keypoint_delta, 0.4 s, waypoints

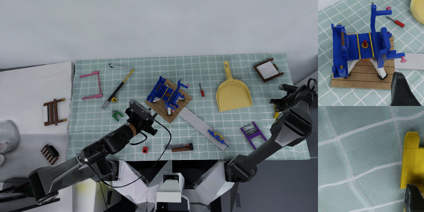R 564 1040 299, 0 100 -1, 96 0 -29, 9. L -79 772 212, 49 64 59, 77 0 -63, 26. Camera 1062, -6 95 30, 100 6 0

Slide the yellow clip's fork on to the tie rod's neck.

R499462503506499498489499504 L500500500504500497497500502
